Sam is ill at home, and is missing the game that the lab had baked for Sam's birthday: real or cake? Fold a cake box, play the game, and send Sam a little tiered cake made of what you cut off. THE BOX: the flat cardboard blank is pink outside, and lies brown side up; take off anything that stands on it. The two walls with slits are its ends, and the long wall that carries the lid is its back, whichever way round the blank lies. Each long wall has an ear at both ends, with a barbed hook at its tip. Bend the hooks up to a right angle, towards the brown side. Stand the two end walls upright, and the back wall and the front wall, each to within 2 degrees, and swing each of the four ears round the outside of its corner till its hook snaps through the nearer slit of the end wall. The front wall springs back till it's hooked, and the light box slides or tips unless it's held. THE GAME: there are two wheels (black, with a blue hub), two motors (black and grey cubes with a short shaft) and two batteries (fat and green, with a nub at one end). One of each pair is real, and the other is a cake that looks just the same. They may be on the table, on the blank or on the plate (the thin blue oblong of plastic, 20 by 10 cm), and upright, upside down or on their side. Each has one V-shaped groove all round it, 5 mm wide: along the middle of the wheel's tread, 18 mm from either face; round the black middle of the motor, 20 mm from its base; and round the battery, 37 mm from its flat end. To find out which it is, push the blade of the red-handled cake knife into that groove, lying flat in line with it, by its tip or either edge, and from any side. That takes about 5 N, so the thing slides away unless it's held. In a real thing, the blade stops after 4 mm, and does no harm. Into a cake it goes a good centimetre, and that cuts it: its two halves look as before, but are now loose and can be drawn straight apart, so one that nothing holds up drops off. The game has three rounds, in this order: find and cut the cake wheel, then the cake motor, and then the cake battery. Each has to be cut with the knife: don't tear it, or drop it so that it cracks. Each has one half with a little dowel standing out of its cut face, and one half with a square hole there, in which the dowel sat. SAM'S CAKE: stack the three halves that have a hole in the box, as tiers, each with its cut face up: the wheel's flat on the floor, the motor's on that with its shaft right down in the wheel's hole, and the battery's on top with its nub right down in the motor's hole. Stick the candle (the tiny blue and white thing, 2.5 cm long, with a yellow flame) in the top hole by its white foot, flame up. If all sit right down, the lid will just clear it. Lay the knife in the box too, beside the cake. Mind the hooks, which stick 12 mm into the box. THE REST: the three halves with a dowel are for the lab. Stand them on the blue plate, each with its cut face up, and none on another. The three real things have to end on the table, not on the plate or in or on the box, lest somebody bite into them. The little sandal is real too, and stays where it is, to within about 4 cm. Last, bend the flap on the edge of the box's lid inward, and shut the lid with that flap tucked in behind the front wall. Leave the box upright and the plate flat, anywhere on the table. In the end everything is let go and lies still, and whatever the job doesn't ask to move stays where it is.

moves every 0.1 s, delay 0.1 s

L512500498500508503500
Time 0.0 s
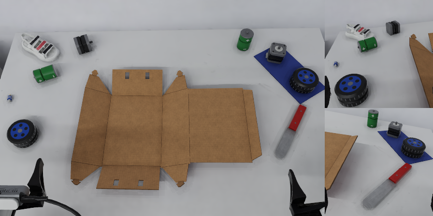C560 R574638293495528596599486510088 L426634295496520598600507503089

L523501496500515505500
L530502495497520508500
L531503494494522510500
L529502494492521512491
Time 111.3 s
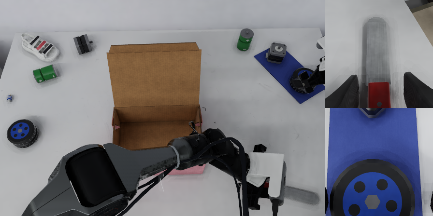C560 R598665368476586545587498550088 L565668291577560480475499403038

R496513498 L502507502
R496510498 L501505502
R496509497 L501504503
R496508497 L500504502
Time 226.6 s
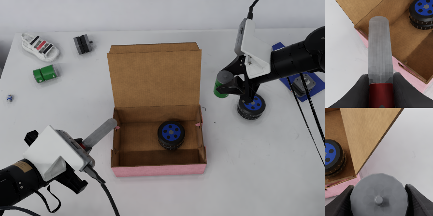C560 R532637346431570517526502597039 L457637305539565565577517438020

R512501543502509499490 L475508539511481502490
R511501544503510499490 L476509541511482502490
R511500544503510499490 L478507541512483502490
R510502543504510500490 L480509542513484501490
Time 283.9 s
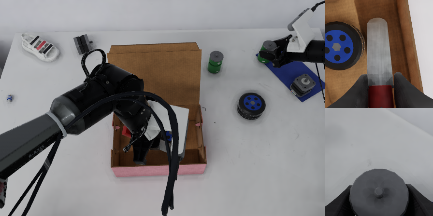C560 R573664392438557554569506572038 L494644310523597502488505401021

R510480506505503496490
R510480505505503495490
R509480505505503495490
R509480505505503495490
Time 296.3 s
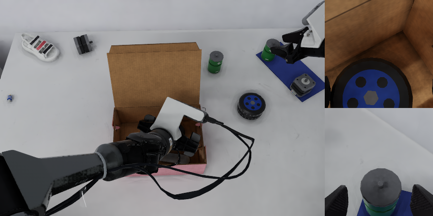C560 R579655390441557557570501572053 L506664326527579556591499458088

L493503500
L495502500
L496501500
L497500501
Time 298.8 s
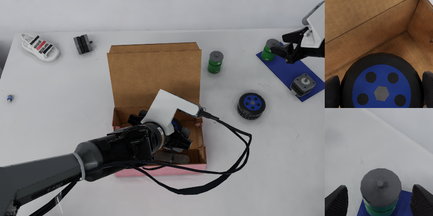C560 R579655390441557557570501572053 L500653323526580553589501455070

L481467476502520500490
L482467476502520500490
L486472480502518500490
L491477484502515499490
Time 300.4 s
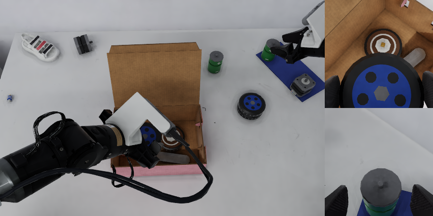C560 R579655390441557557570501572053 L490639311539581544571503430070

hold
L501498501
hold
hold
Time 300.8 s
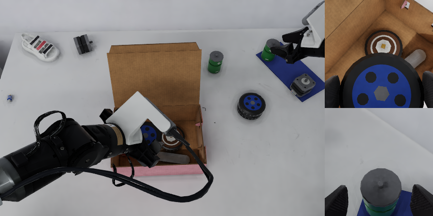C560 R579655390441557557570501572053 L490638312540580544571503430070

hold
hold
R498489494499504500500 L486499498500495500490
R497477489498507500500 L472499497500491500490
R494468485497510499500 L459498495500487500490
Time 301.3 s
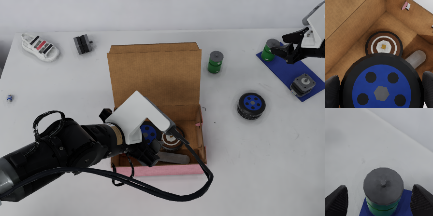C560 R579654388442558557571501570053 L489638312539580545573503432070

R489466483496512499500 L453499494500486501490
R487468481496512499500 L451500493499485502490
R489481487497509499500 L464503494499489503490
R487485487496509499505 L464504494498489503490
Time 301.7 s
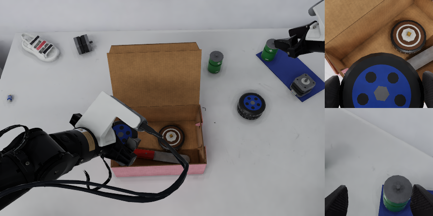C560 R576641382449560562579503561053 L476635311533579552583502444070

R485486483496510499505 L460504494498488503490
R482484479495512499500 L452504493498486503490
R488489487497509498500 L464505494498490503490
R486491487497510498505 L464505494498489503490
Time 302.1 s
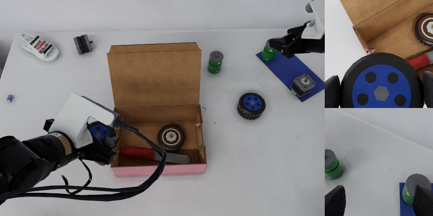C560 R570633375454562563584507554057 L464634310526578556590502456070

R484493484496511497505 L460505494498488503490
R481492480495513497500 L453505493498486503490
R487495488497510497500 L464507493497490504490
R486496489498511497505 L469508492497491503490
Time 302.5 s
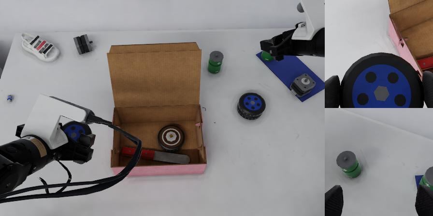C560 R562628367460566564588509546061 L452632309517578561595503469070

R484497487498512497505 L469508492496491502490
R480496484498515497500 L464507492496489502490
R487498492500511497500 L475508493496493502490
R487498494500511496505 L481509494496495502490
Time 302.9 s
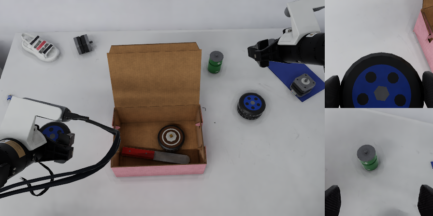C560 R554625359467570563593511536065 L442631308510577563598503480070

R484498493501511495505 L482509494496495502490
R477497489501513496500 L480509494496494502490
R484497497503509496500 L486510494495496501490
R482498498504509496505 L493510495495498501490
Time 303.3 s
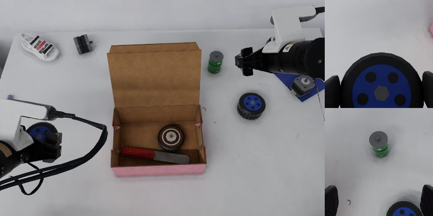C560 R547624351476575561596512524070 L436631308506577563599504487070

R478500495503508496505 L497510495495500501490
R471501490501509496500 L499510496496500501490
R478500497503506496500 L499509496496500501490
R476501497503506496505 L499509496496500501490
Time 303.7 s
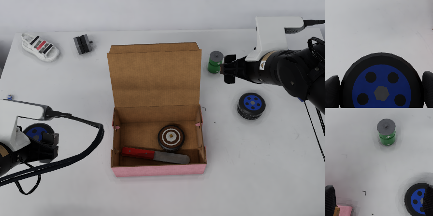C560 R540624344484578560599512511074 L435631307505578563599504487070

R472501496504506496505 L499508497497500501490
R465502492503507496500 L499507498
R473500500504503496500 L499505499
R473504501504504495505 L500503500
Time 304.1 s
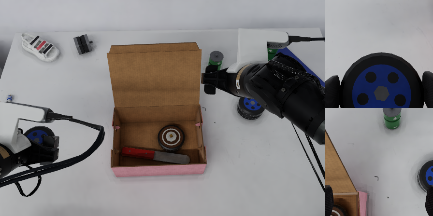C560 R532624336491581558599512499078 L435633306505579561599504487070

R470511499503505494505
R464515494502506494500
R473511501503503494500
R474513502503503493505
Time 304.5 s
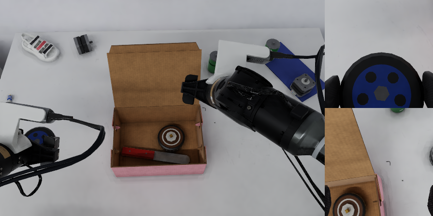C560 R523626329497583555599511488083 L435633306504579561599504488070

R472517501503504493505
R467522497502506493500
R475517502504503493500
R477520504504503493500
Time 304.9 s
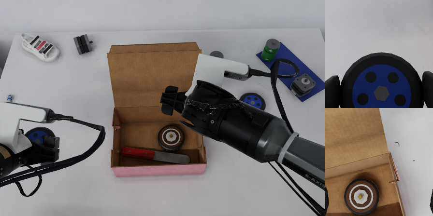C560 R515631324503586551597510478087 L435634306504579561599504487070

R477525504504504493500
R474530502503506493500
R480523505504503493500
R486523508504502492500
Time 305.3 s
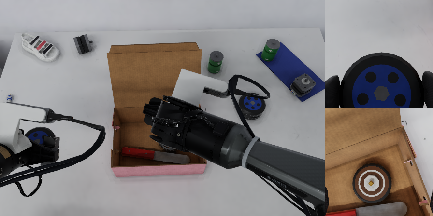C560 R507638320508588547595508469087 L435634306504579561599504487070

R489523510504502492500
R490525510504502493500
R491523509504501493500
R493518510505500493500
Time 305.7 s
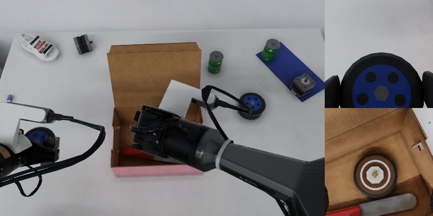C560 R504645318513589544592505462087 L435634306504579561599504487070

R495515511505499494500
R497514512505498494500
R497514512505498493500
R497514513505498493500
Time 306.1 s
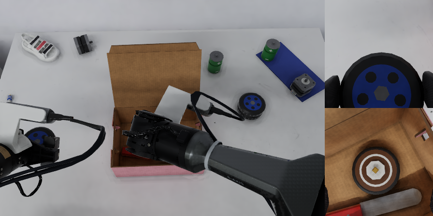C560 R502648317515589542591504458087 L435634306504579561599504487070

R497513512505497494500
R498513512505497494500
R498510512506497494500
R499509512506496494500
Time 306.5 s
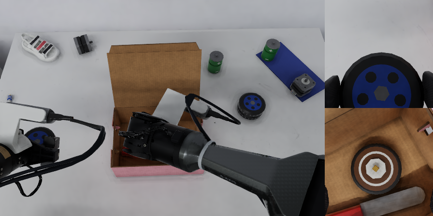C560 R502651317517590541590504456087 L435634306504579561599504487070

R499506513506495494500
R499505513506495494500
R499505513506495494500
R499505513506495494500
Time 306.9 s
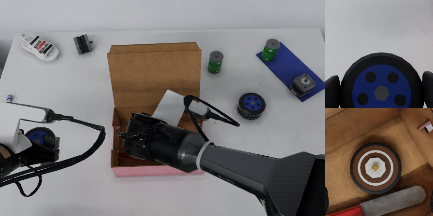C560 R502652317517590540589503455087 L435634306504579561599504487070

R499503513506495494500
R499499512506496496500
R500497509504497498500
R500497506503498499500
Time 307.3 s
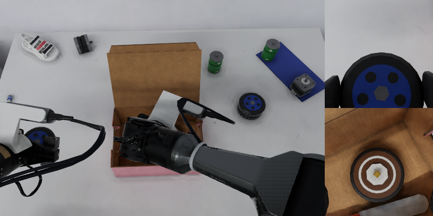C560 R501654319520588544591501458087 L435634306504579561599504487070

R500498503
hold
hold
hold
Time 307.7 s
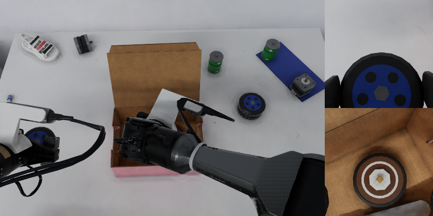C560 R501653320520587546591501459087 L435634306504579561599504487070

hold
R501511502
R502521505
R503519505
R506521506
R507521506
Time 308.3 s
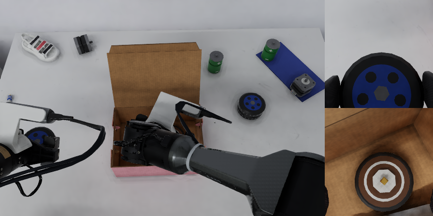C560 R500657321518587546592502461087 L435634306504579561599504487070

R507521506
R506515504
R506513504
R507512503
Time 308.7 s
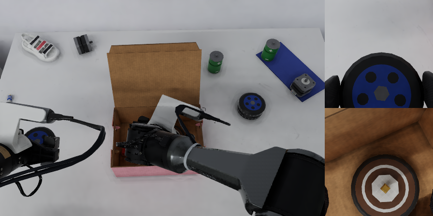C560 R501663323518587547592502461087 L435634306504579561599504487070

R507512503
R507512503
R507512503
R507511503
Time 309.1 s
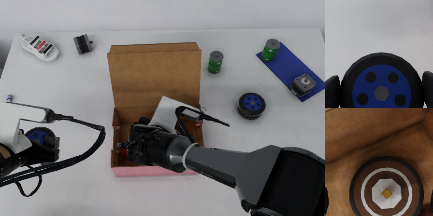C560 R501666324518587547592502461087 L435634306504579561599504487070

R507510502
R507507501
R507505500
R507503500
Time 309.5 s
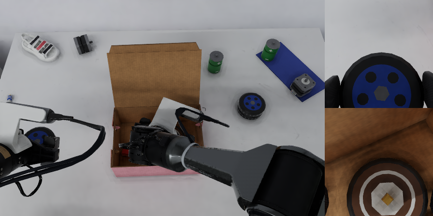C560 R501668324518587547592502461087 L435634306504579561599504487070

R506503500
R506503500
R506503500
R506502500
R504501499
R502501499
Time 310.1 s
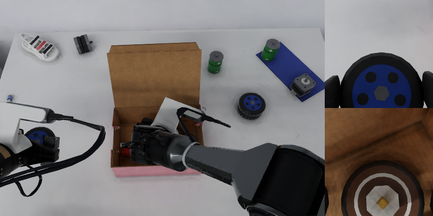C560 R503668324519587546592501460087 L435634306504579561599504487070

hold
hold
hold
R500500499500500500460
R500500499500500500460
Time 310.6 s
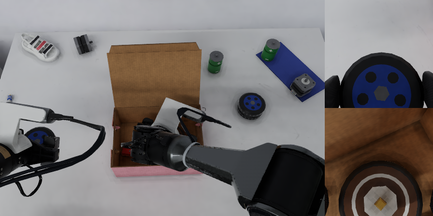C560 R503669324519587546591501460080 L435634306504579561599504487070

R500500500500500500460
R500499500500500500460
R500499500500500500460
R500499500500500500460
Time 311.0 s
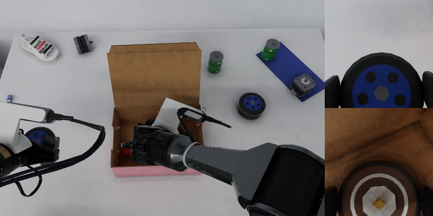C560 R503669324519587546591501459070 L435634306504579561599504487070

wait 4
R500492500
R500484500
R501477500
R500470500
R501463500500498501490
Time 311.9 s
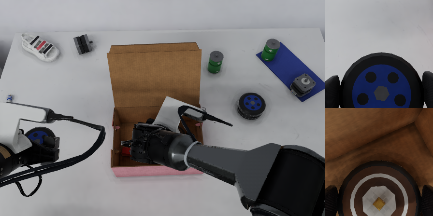C560 R504666324520587545591500459070 L435634306504579561599504487070

R503459499500496500490
R513449502501493500490
R521441505501491501490
R533441512501490500490
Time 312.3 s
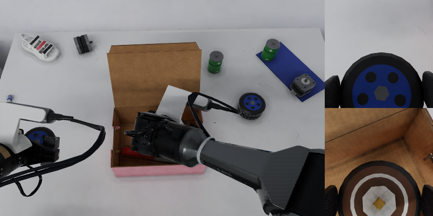C560 R506653324518587546593500464070 L435634306504579561599504487070

R542447516501489499490
R542461518501490499490
R537472518501490499490
R532478519501491499490
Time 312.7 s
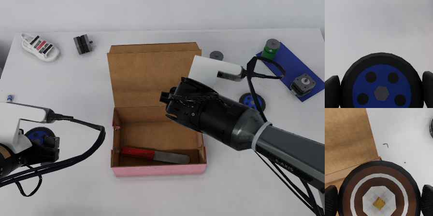C560 R519636328514587548596500472070 L435634306504579561599504487070

R519486514501493500490
R517488517502492501490
R520488520502491502490
R526486525503490502490
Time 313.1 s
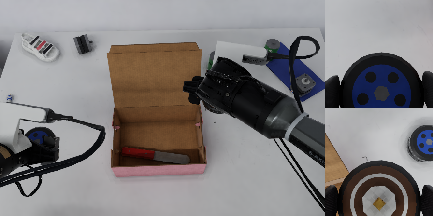C560 R530631332513587547597497477070 L435634306504579561599504487070

R516489520503492502490
R516491521503492502490
R518491524503491503490
R525490529504490503490
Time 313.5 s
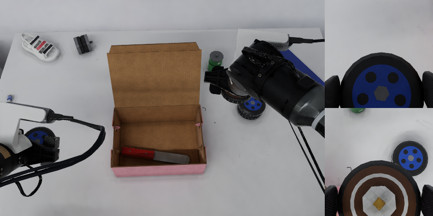C560 R540629337511588546599496483070 L435634306504579561599504487070

R515491524505492503490
R514491526505492503490
R517492529506492504490
R523491534506491504490
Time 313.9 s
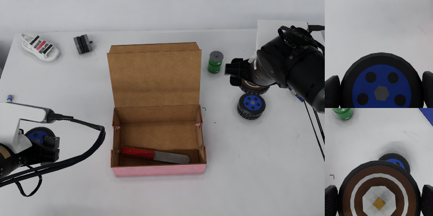C560 R550628342508589545599496489070 L435634306504579561599504487070

R514491530507492504490
R513492532507492503490
R516495535507492503490
R522496540507491504490
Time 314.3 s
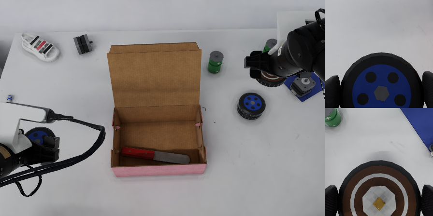C560 R559628347505589545600496496070 L435634306504579561599504487070

R514495534507493504490
R514495535508493504490
R517496538508493504490
R523497543509493504490
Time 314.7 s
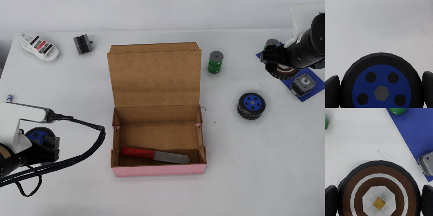C560 R568630353501590543600497503070 L435634306504579561599504487070

R515495536509495504490
R514497537509495503490
R517498540509494503490
R522500544509494504490
